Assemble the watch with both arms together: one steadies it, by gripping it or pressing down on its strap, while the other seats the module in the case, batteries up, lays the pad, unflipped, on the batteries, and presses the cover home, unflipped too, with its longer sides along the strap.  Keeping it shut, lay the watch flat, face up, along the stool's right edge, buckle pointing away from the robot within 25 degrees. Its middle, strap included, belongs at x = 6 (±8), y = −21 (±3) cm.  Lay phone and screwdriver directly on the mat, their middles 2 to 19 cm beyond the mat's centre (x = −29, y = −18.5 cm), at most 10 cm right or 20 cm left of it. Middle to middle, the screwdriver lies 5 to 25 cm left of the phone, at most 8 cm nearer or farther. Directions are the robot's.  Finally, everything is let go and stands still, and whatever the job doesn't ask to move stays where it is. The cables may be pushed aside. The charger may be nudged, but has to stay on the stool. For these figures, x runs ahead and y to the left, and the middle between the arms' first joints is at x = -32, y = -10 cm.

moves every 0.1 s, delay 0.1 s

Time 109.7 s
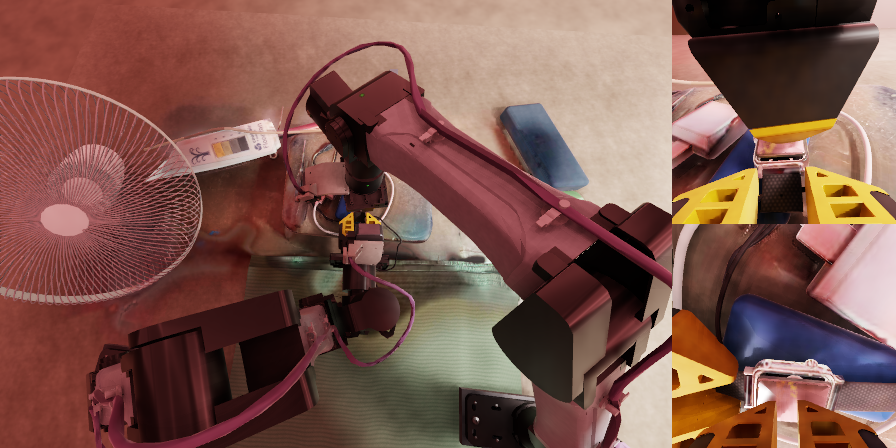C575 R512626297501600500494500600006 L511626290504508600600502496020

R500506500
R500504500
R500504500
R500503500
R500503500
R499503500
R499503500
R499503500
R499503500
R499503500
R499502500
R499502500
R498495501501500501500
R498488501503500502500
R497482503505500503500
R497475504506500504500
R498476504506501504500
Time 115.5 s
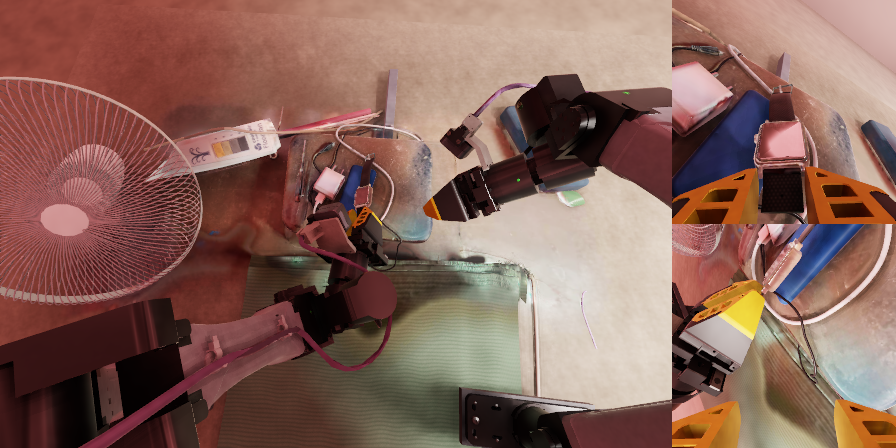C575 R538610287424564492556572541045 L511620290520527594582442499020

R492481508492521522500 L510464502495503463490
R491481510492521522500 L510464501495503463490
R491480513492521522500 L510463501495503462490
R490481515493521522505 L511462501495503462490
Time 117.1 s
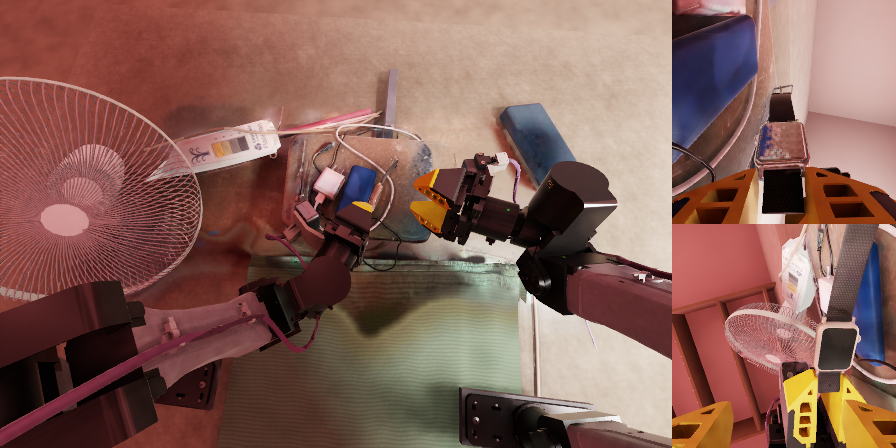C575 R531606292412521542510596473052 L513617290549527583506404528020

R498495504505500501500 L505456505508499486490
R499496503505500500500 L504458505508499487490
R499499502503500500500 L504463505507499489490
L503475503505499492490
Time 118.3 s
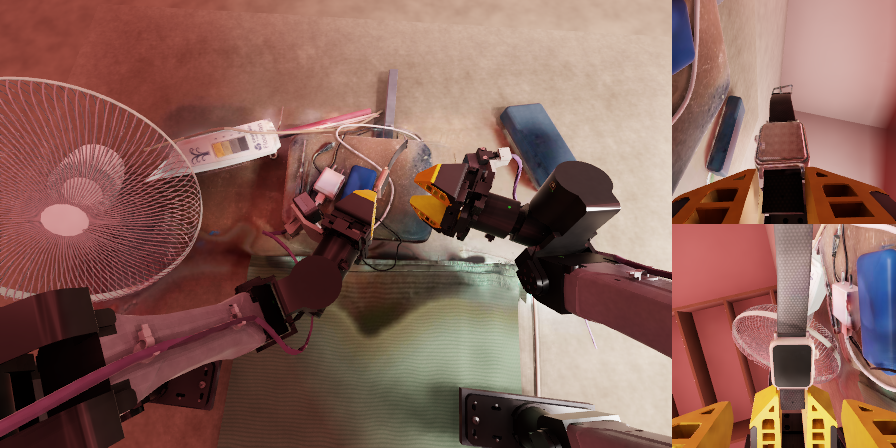C575 R531604294412518544509597477052 L515606291551515585493403522020

hold
L500502499
hold
R491503502501499499505
R483505504501499499505
R484503504
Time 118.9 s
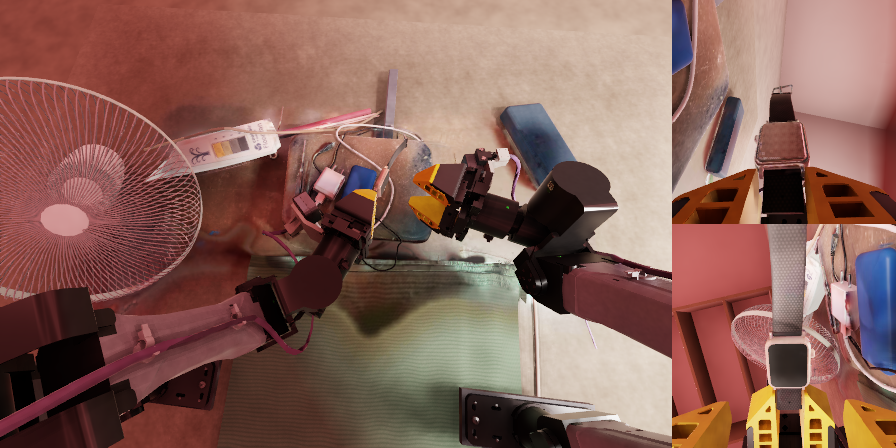C575 R530605293412519543509597477055 L515606291551515585493403522020

R485498509503501500500
R488493513505502500500
R489492514505502501500
R489491514504502501500
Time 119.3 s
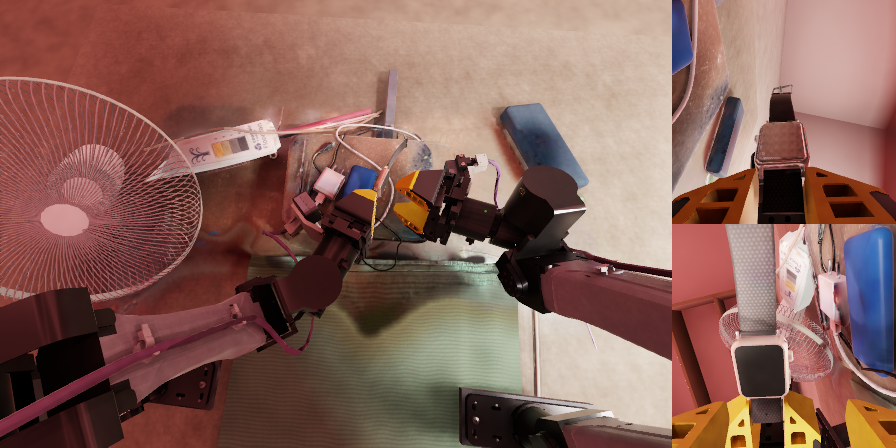C575 R524609293411521541512596475056 L515606291551515585493403522020

R491489515504502502500
R491488515504502502500
R491489514504501502500
R492489513504501502500
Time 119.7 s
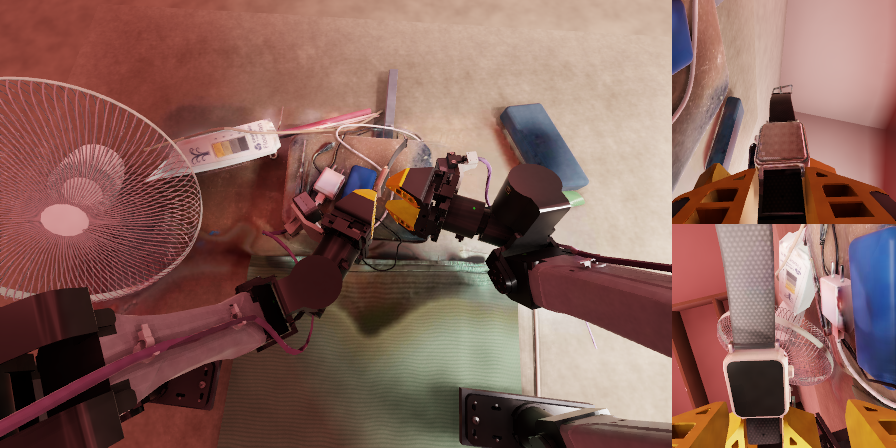C575 R521609294412521542512596476056 L515606291551515585493403522020

R491490513504501502500
R493490512503501502500
R494489511503501502500 L501502499
R496489510503501502500 L502501499
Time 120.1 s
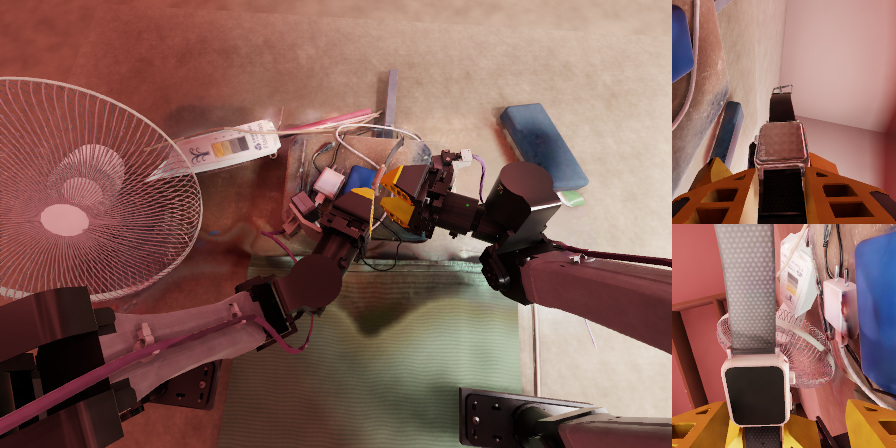C575 R520610296412521542512597477056 L514606292549515586493403521020

R497489509503501501500 L503501498
R497489509503501501500 L502501498
R497489508503501501500 L502501498
R497490507 L503501498
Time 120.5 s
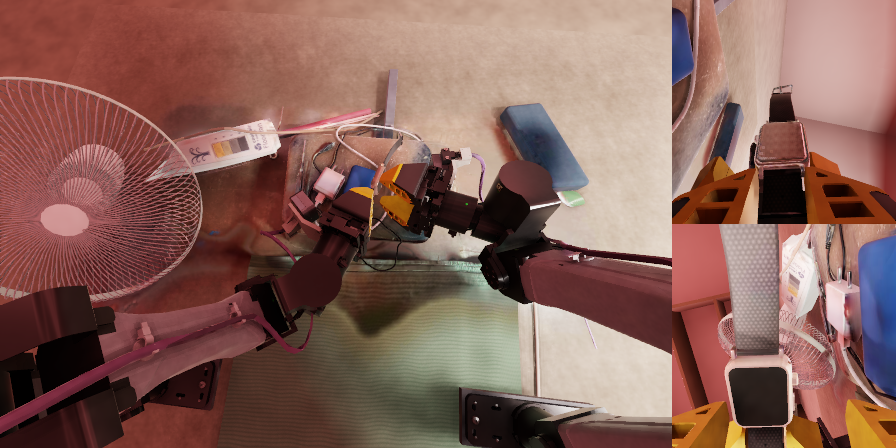C575 R519609297412520542511597477056 L514606292549515586493403521020

R499494503 L502501498
R501498501
R502499501
R502499500
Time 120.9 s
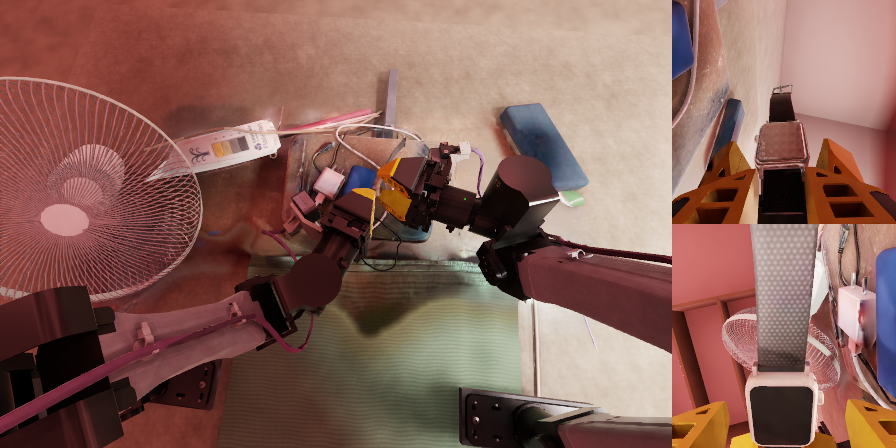C575 R518607298412519543511597479056 L514606292550515585493403522020

R501499500
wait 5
R501499500500500501494 L500501501500500500504
R501499500500500501494 L500501501
R500499500500500500488 L500500501
R500500499500499500488 L500501500
R500500499500499500488 L500500500
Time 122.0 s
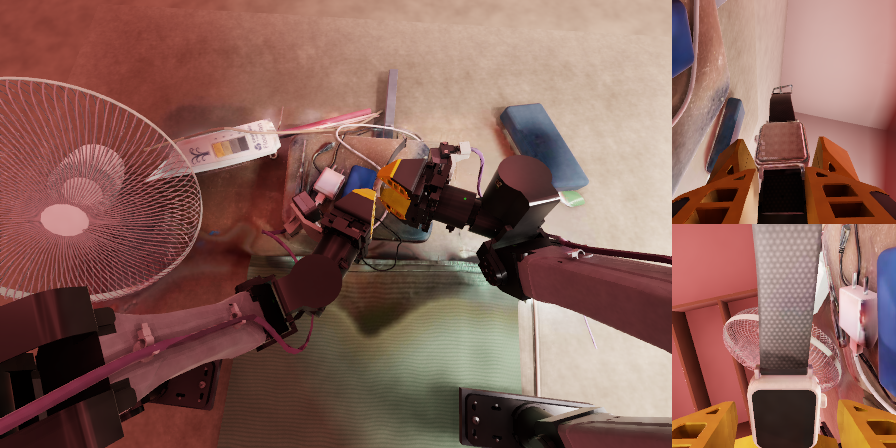C575 R518607298412519543510597478045 L514606291550515585493403522020

R500500499500499500488 L500500501
R499500499500499500488 L499501501
R499500499500499500490 L500500500
R499500499500499500491 L500500500
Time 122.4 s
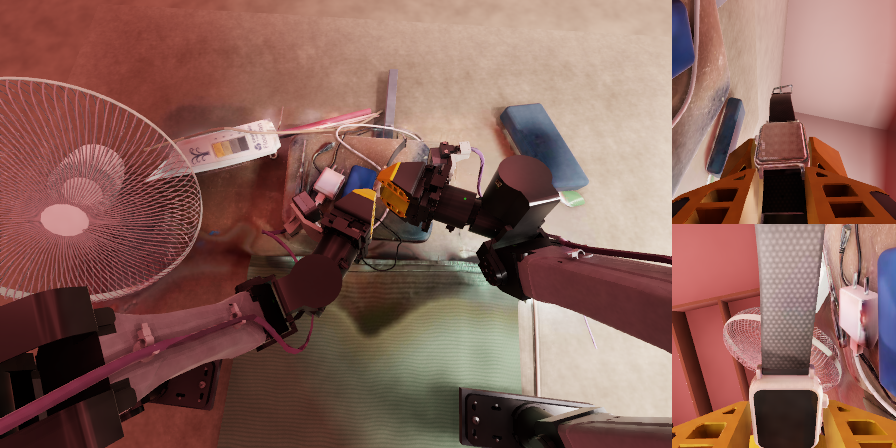C575 R518607298412519543510597479033 L514606291550515585493403522020

R500500499500499500494
R500500499500499500504
L500500501500500500515
L500500501500500500515
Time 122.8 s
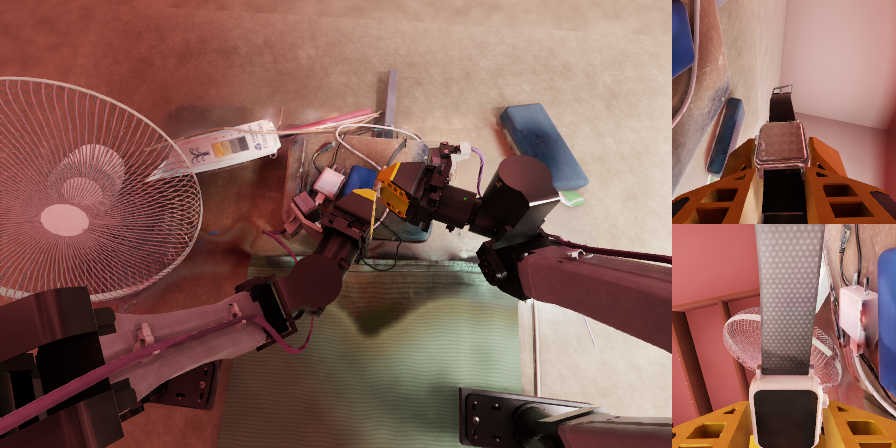C575 R518607298412519543510597479033 L514606291550515585493403522022

L500500500500500500510
hold
hold
hold
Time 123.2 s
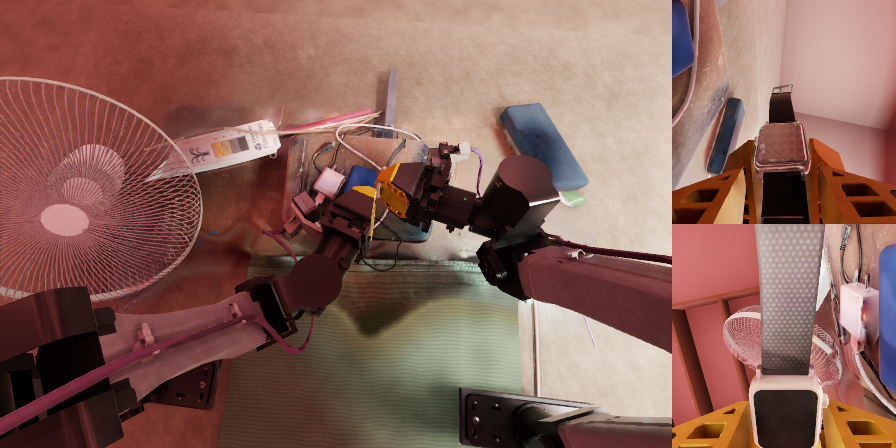C575 R518607298411519542510597479033 L514606291550515585493403522034

L491499493498504506500
L483499485495509512500
L477499484493512517500
L475500487492514520500
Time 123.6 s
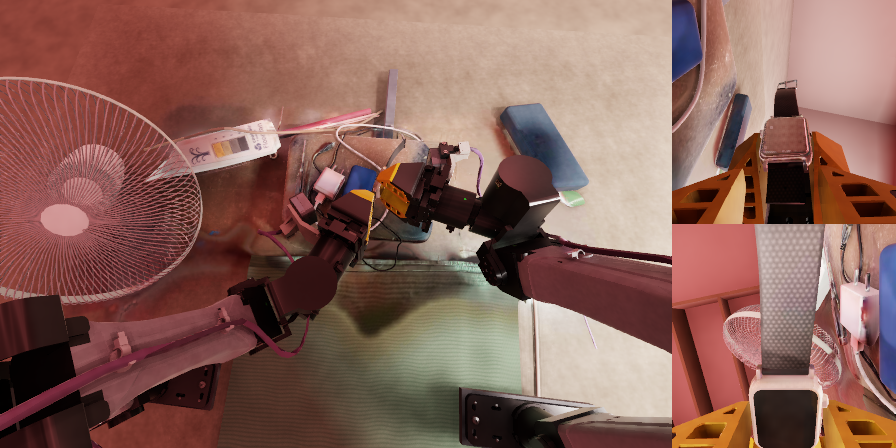C575 R518607298411519542510597479033 L513605289554519582498403524034

R506501500498499492500 L477510496492515524500
R512502499497497485500 L478523499490516529500
R517502498496495479500 L480528502490517531500
R520503495495493476500 L484523504490518529500
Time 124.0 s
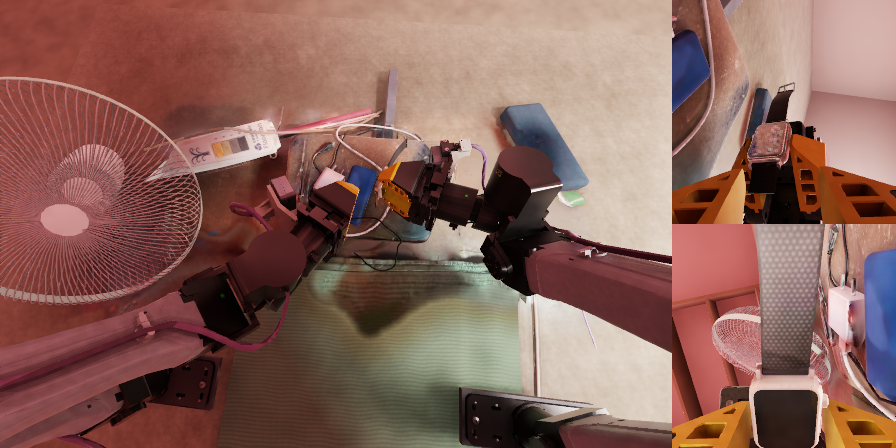C575 R520607299413526541518596478033 L506603290558533575518406528034

R517513491493492474500 L487513506491519526500
R515522487490493472500 L487508506492519525500
R515527485489494470500 L486508504492519525500
R515526486490495469500 L485509503492519525500
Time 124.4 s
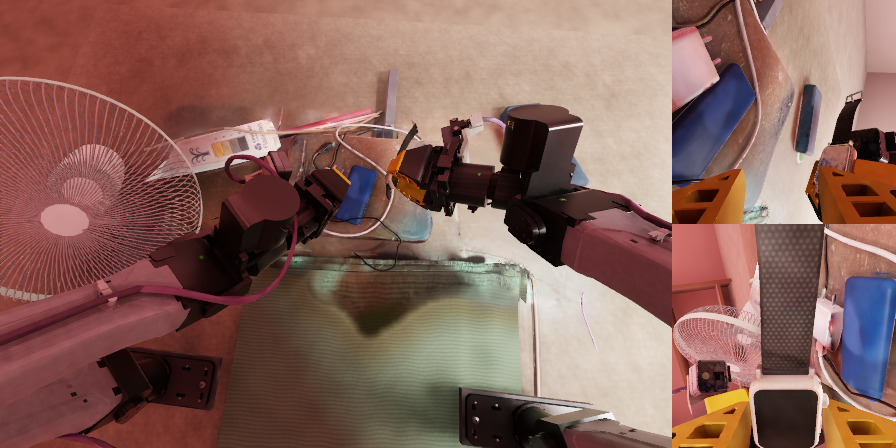C575 R524606300418545535541589479033 L502607296557552563544415530034

R515525488492494469500 L483510503491519525500
R515527488491494469500 L482514503490519526500
R513531487490494468500 L480520503489519527496
R514535486489494468500 L479524501488519528500
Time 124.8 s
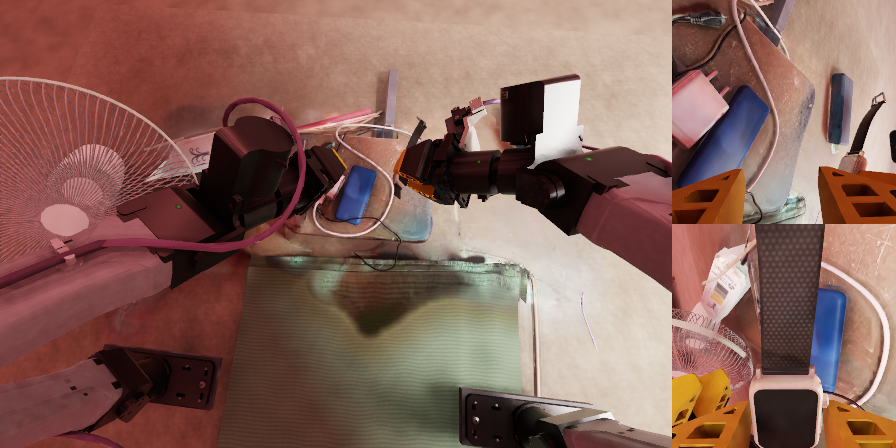C575 R527607301431566530563575480033 L499605302554565553564427525033

R515536486489495468500 L478523501487518528500
R517533487489495467500 L477520501488518527500
R518530488490495467500 L476518500488518526500
R518528489491495467500 L474518499488517527500
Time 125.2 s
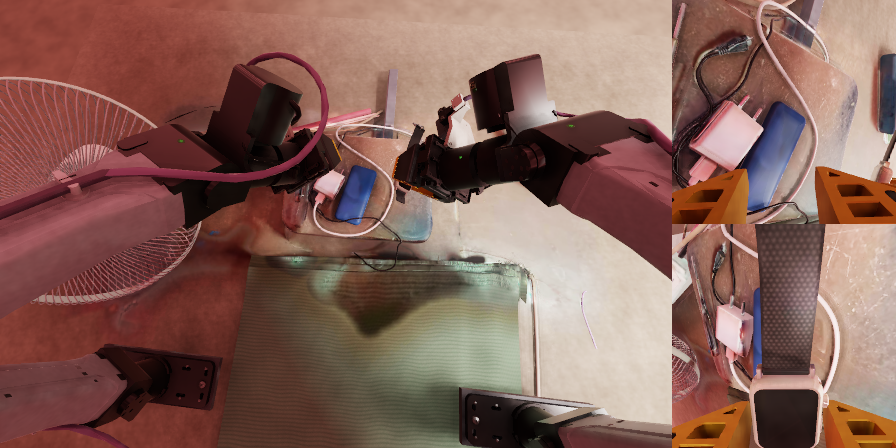C575 R529612301449583523581555481033 L496608308545580541582445517030

R519528487491495467500 L474518499487517527500
R520528487490495467500 L473517499487517527500
R521527487490495466500 L471517499487516528500
R522526487491495466500 L468516498487515529500
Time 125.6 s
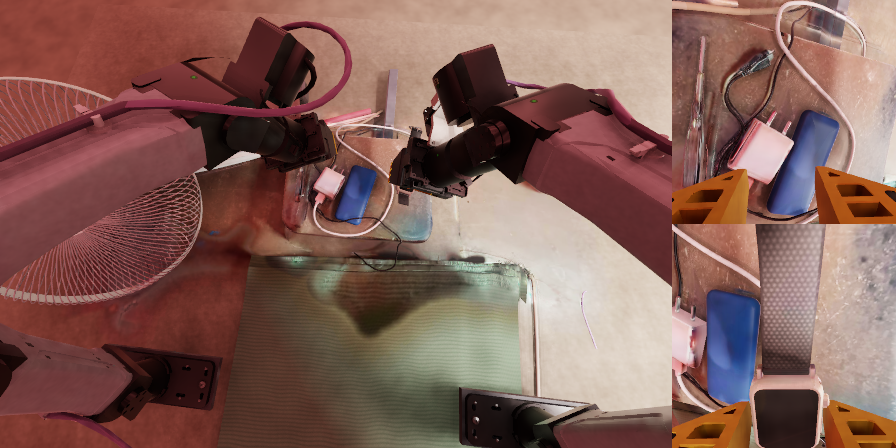C575 R531617301471594517594532485033 L493609313533590529593464506030

R521529485490497472500 L468519497487514528500
R521531484488498478500 L468521494487512526500
R520526485489500484500 L470518490489508521500
R517524486490500487500 L474520487489505517500
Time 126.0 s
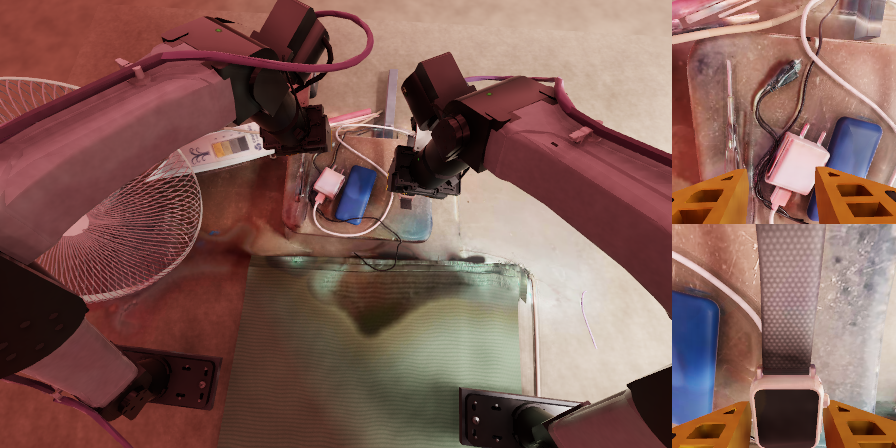C575 R533623301489599512598513488033 L490613317519596521598482494030

R514520486492500489500 L477519486490502513500
R512520487492500490500 L481519489491500511500
R511520487492501491500 L482518490492499510500
R511520487492501491500 L483513491493499509500
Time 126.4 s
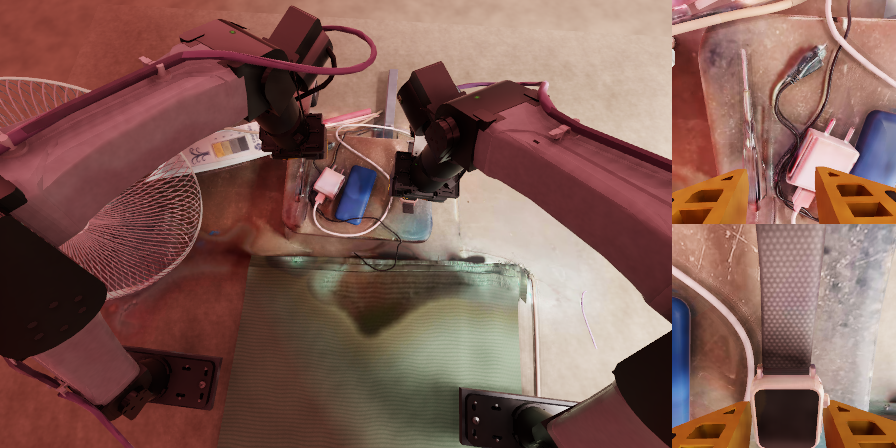C575 R534626300492599508599509488033 L488617316513598516599488491030

R511519487492500491500 L484509492494499508500
R511518487492500491500 L485506492494499507500
R511518487492500491500 L485505492495499507500
R511518487492501491500 L485505492495499507500
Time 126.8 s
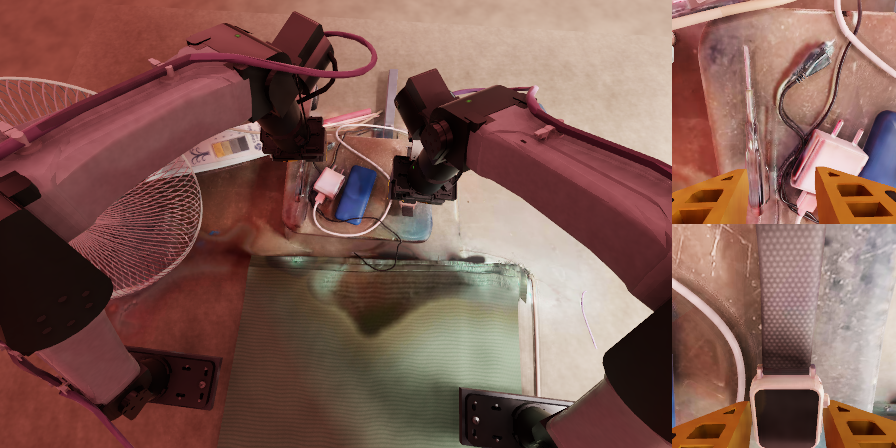C575 R534629299493600505599507488033 L487618316512598514599490491030

R511515487493501491500 L485506491494499507500
R511512488494501492500 L487505492495499506500
R510510488494501492500 L490504493496499505500
R510510488494501492500 L494502494497500503500
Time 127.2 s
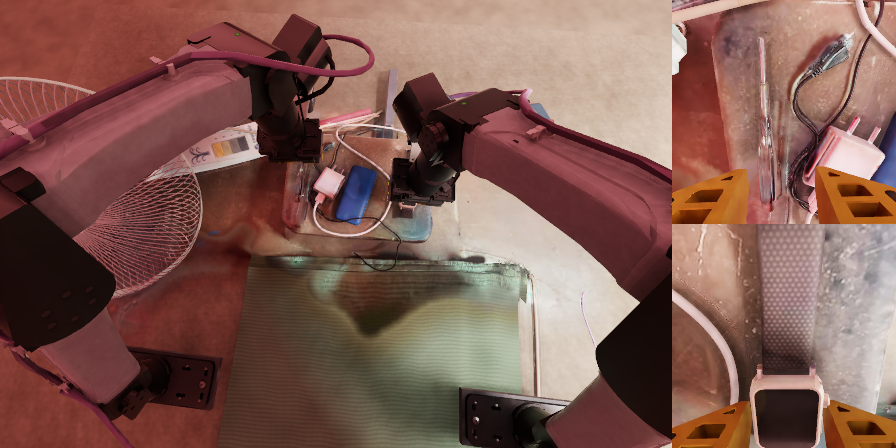C575 R534631299494600504599506488033 L485620315507599512599493492030

R510510488494501492500 L497501497
R510510488494501492500
R509509489495500493500
R506506491496500495500
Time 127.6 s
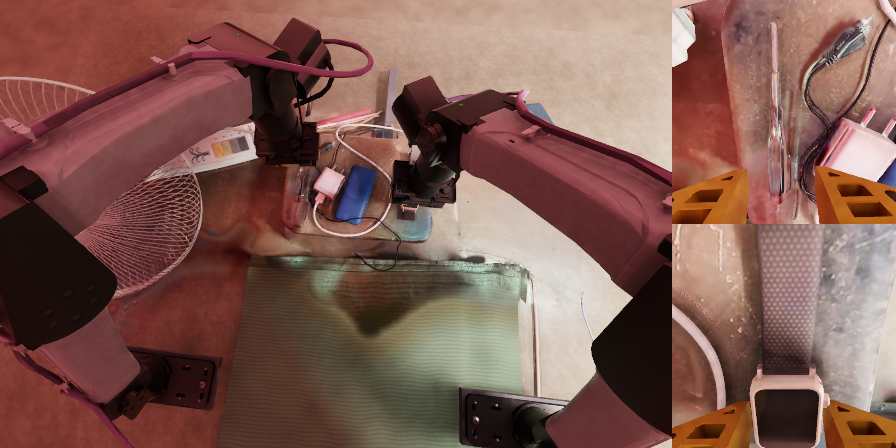C575 R536632298498600502599503488033 L484620314505599509600496492030

R503502494497500497500
R502502495
R501503496
R501503496
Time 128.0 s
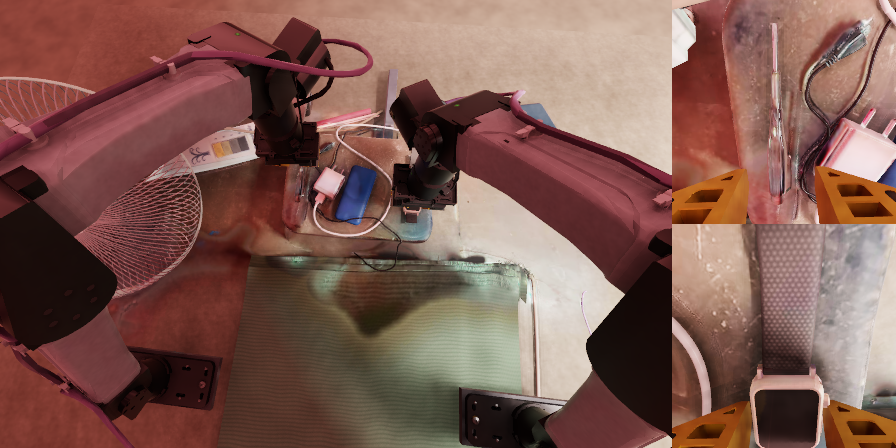C575 R537633297501600500599500488033 L483620314505599510600496492030

R501502497
R501502497
R501502497
R501502497
R501502497
R501502498
R501502498
R500502498
R500502498
R501502498
R500502498
R500502498499500500519
R500502498499500500519
R500501500500500500513
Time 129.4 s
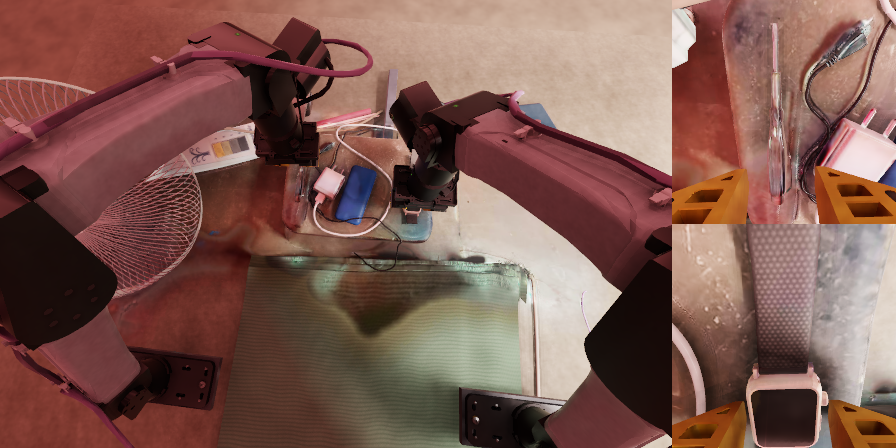C575 R537633296502600498599498488044 L483620314505599509600496492030

R497500502
R496500502
R496500502
R495490504504500504500 L501508500498501501500
R494481506507500505500 L502517500496501502500
R494472507509500506500 L501523498495501503500
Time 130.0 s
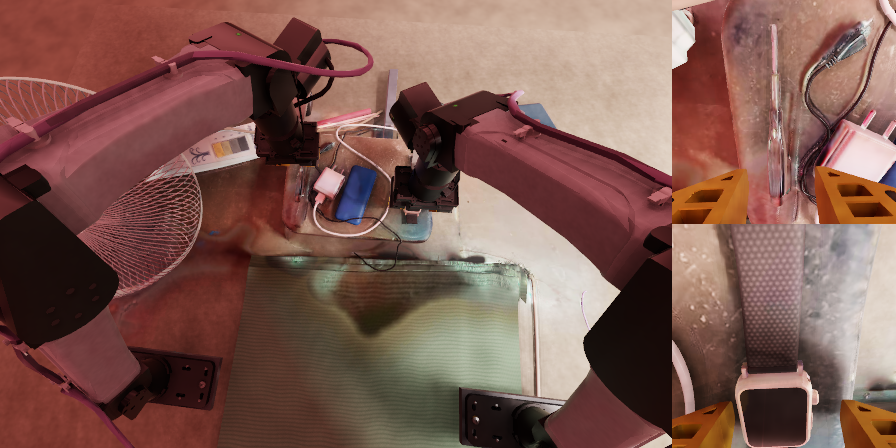C575 R538633296503600498599496488050 L484621315505599509600496492030

R493463509511500507500 L499525496494501504500
R492453511514500508500 L498521495495501503500
R491446515517500509500 L498518495495501503500
R487447513515503508500 L499514495496501502500
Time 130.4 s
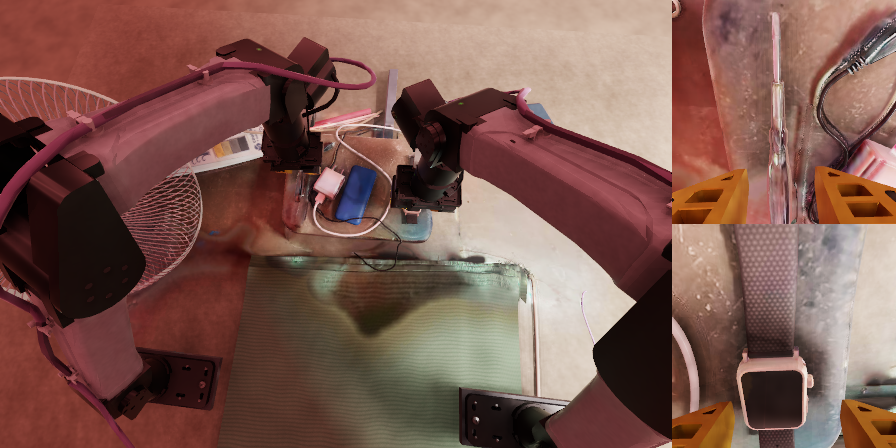C575 R538630296502600500599498488051 L483629314501600503600499492030

R484453510512506507500 L499512495497501502500
R479462507506511505509 L499507496
R477465507505514504509 L500504497
R478470507503515504505 L500503497
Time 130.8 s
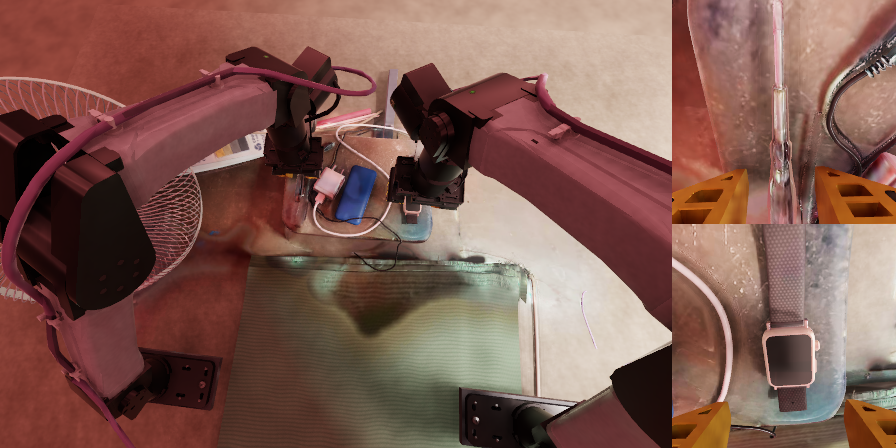C575 R535621296501600503598500482057 L483632314500600501600500491030

R485482505502511503500 L499503496
R489489503500510502506 L499502496
R489488503501509502506 L499502496
R486485506502509503500 L499502496
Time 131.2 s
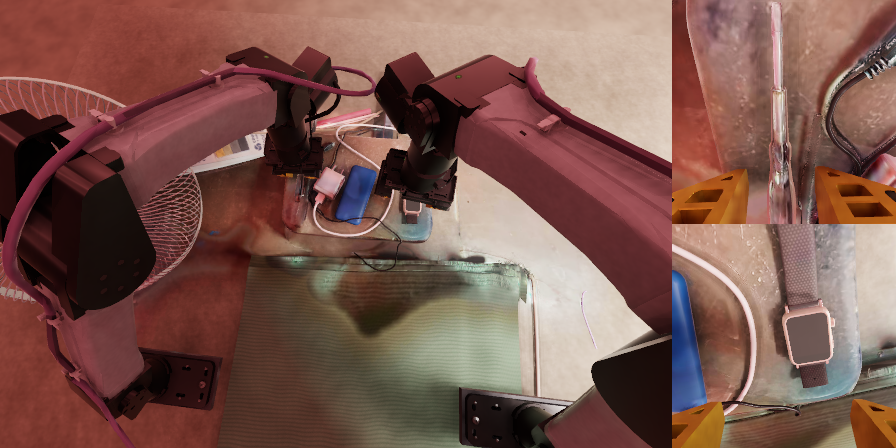C575 R532619295503600500596497472062 L483632314500600501600500491030

R484484506503509503500 L499502496
R484485505502509503500 L499502496
R486486505502508503500 L499502496
R489487506503506504500 L498502497
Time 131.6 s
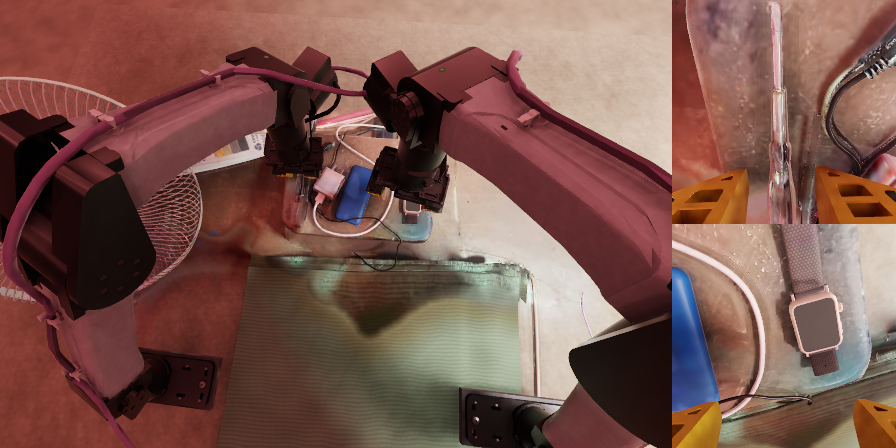C575 R529618294505600496593494464064 L483632314500600501600500491030

R492487506504503505500 L498502497
R493487507505502505500 L498502497
R492487508506501505500 L499502497
R492487509506501505500
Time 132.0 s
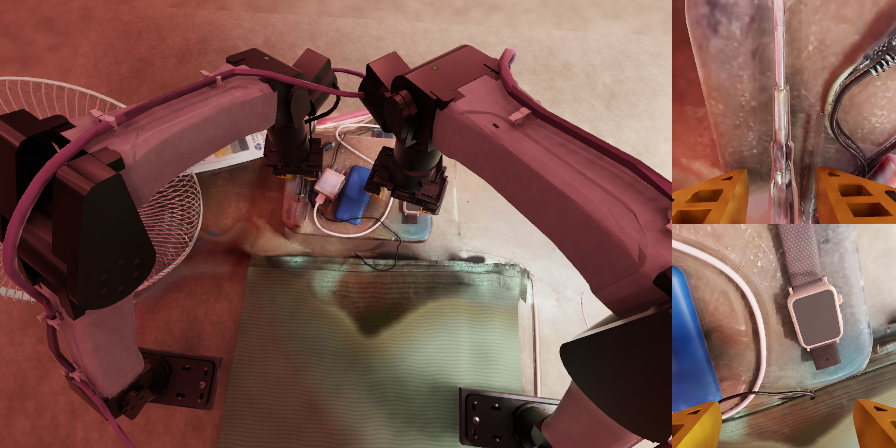C575 R529618294505600495592493461064 L483632313499600501600501491030

R493488509506501505500
R493488509506500505500
R494489508505500504500
R495489508505500504500
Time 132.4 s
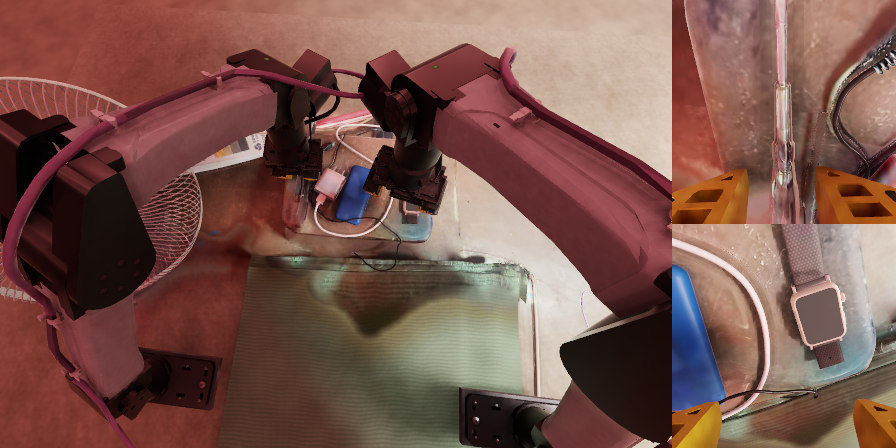C575 R528618294504600495592494461064 L483633313499600500600501491030

R496490507505500503500
R498493504504500502500
R499496502
hold
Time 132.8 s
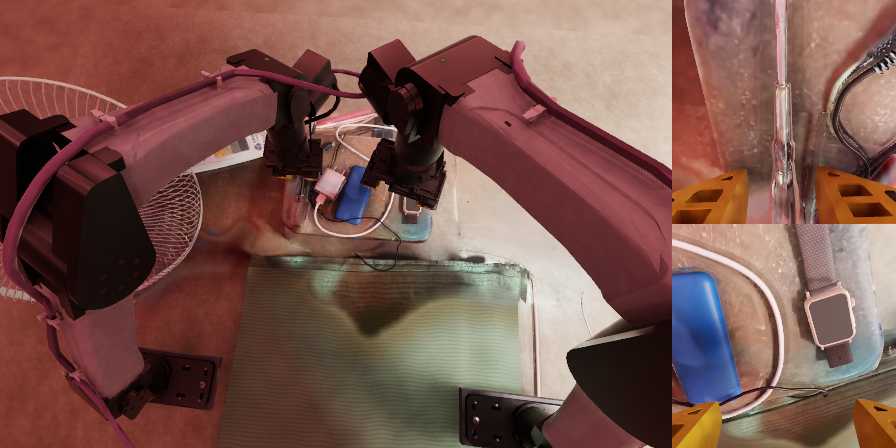C575 R527615296501600500592499460064 L483633313499600500600501491030

R501503499
R502504498
R502504498
R502504498
R502503498
R502504498
R501503498
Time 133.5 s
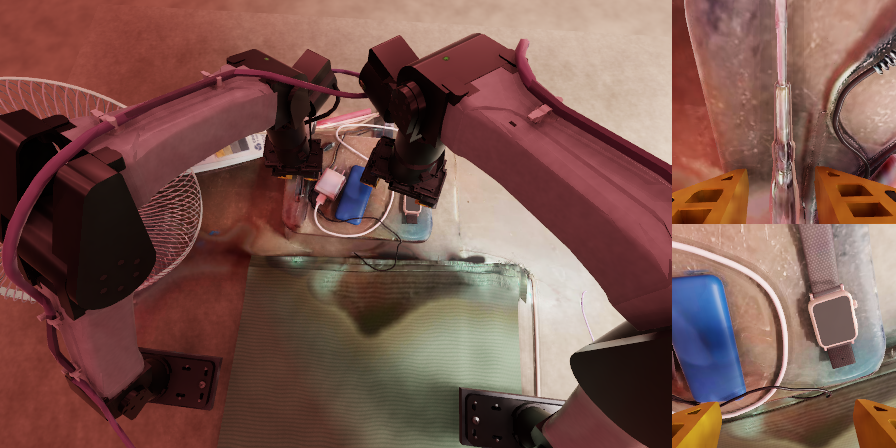C575 R526615296500600501592500460064 L483633313499600500600501491030

R501503498
hold
hold
hold
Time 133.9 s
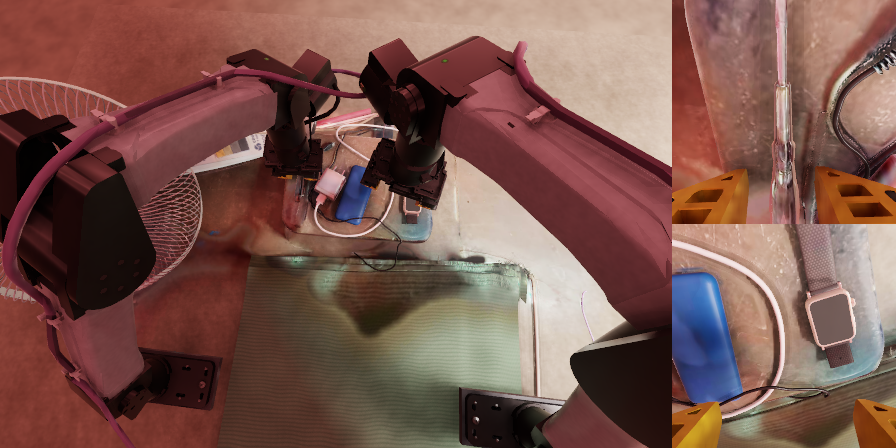C575 R527615296501600500592499460064 L483633313499600500600501491030

hold
L499500500499499500495
L499500500499499500495
L500500500500500500491
L501500500500500500491
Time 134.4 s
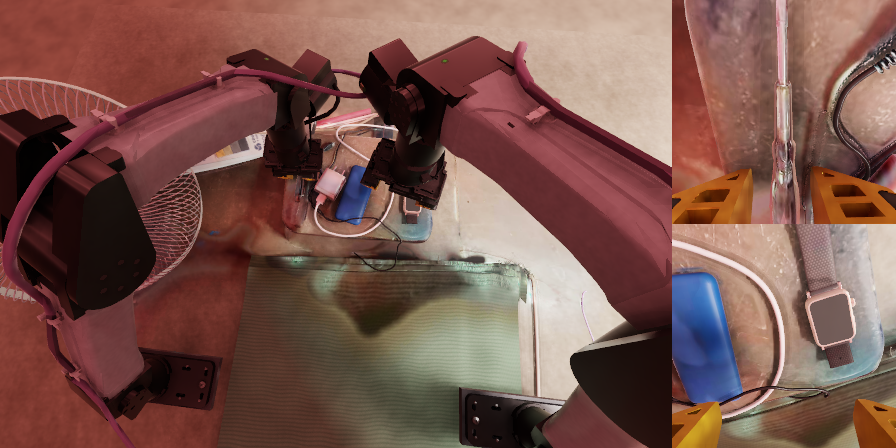C575 R527615296501600500592499460064 L483633313499600500600501491024

L501500500500500500491
L500500500500500500492
L500500500500500500493
L500500500500500500495
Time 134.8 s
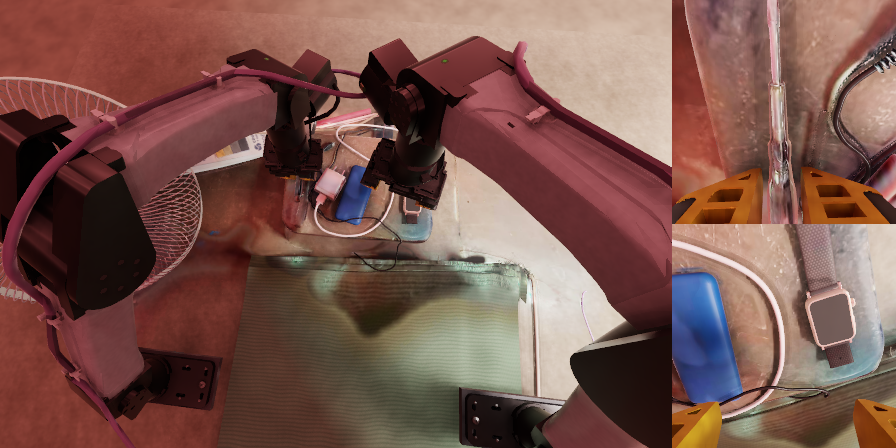C575 R527615296501600500592499460064 L483633313499600500600501491015

L500500500500500500495
L500491500500500500506
L499483499
L499474499
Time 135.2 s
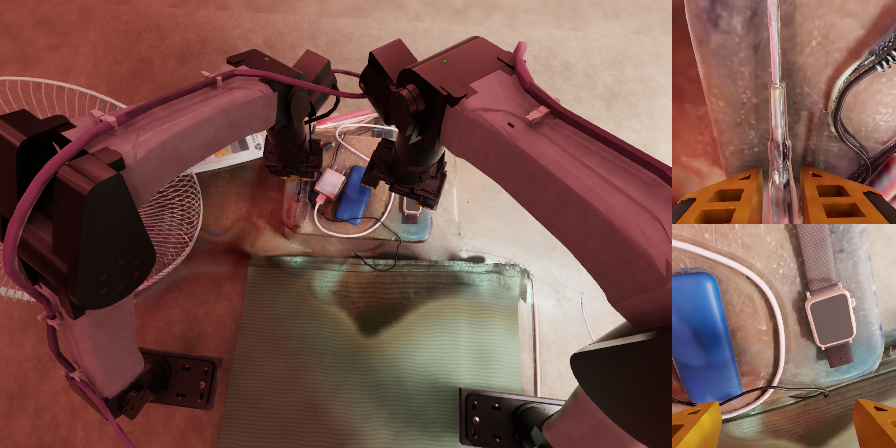C575 R527615296501600500592499460064 L482633312499600500600501491015

L501467501
L502463500503500498500
L502463496503500498500
L502467482503504498500
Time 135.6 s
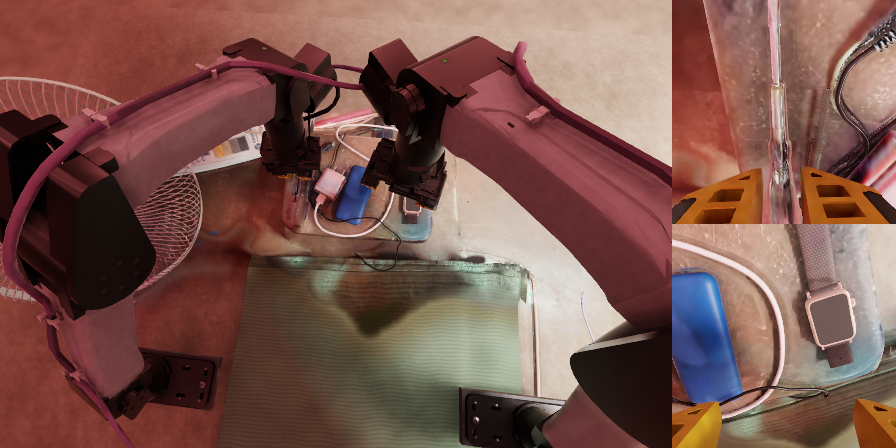C575 R527615296501600500592499460064 L482629311497600497600503491015

L504467471504507497500
L505468463505509496500
L508473461506510495500
L509479464507511494500
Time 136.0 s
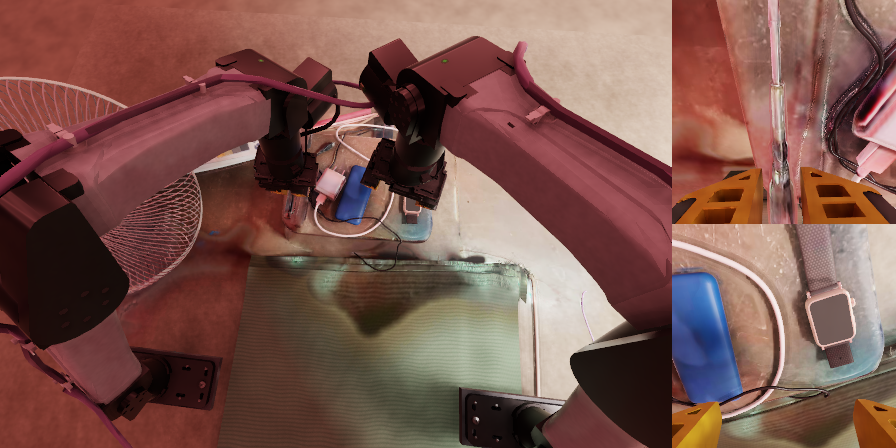C575 R527615296501600500592499460064 L480626300494600493599505486015

L510484465508511494500
L511484480508508493500
L512484481508508493500
L511485478508508492500
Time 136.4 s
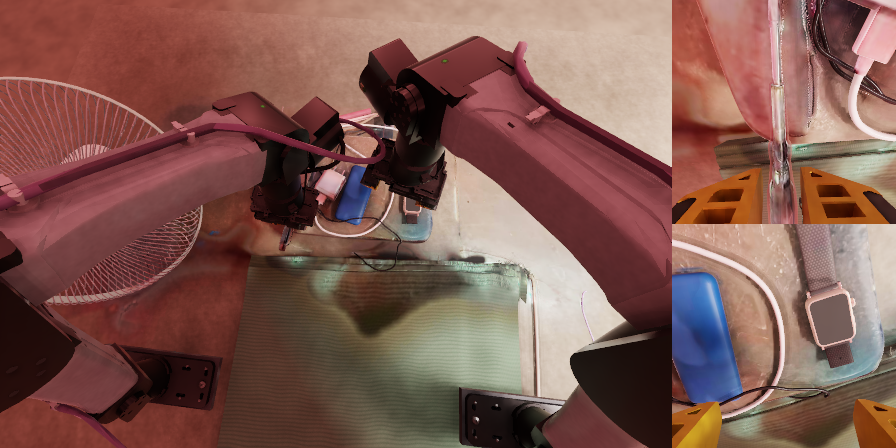C575 R527615296501600500592499460064 L480625287493600493597505476015

L509486467507510493500
L511485477507508493500
R490501500501499501500 L513485479507508492500
R480501500503498502500 L512488476507507492500
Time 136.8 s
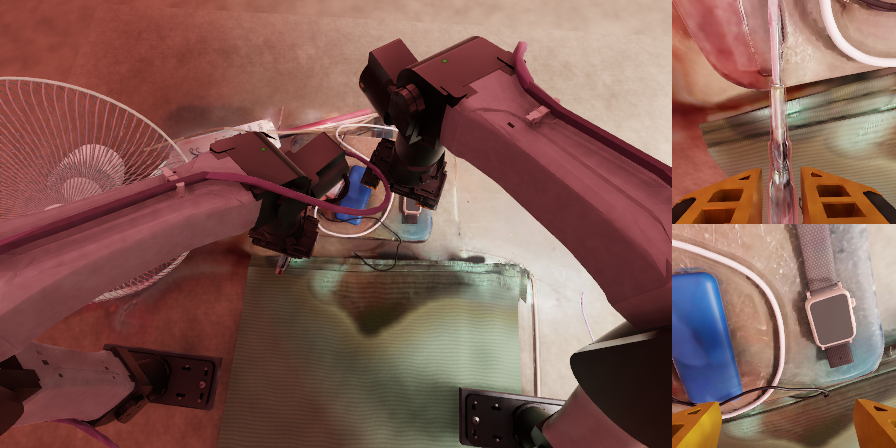C575 R527615296501600500592499460064 L481625276493600495594505467015

R471501500504498503500 L509489465505509493500
R476501501504498503500 L511487476506506493500
R474502503504499503500 L513492479506505492500
R471503506505499504500 L514499477506505491500
